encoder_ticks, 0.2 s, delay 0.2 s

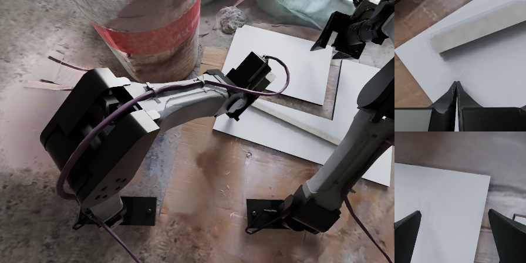R joints -25 142 119 -38 -19 -6, 528 -423 30, 55 9 -83, -19 -96 -23, 87. L joints -48 115 75 -19 -1 0, 305 -101 27, 35 -36 -86, -74 -67 -2, 0. Camera 55 1 591, 30 3 -95, 2 -100 -2
1761,3664,3401,1613,1837,1982,87,1504,3360,2896,1831,2039,2053,0

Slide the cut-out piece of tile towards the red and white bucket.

1781,3658,3389,1598,1827,1989,87,1502,3369,2896,1827,2048,2052,0
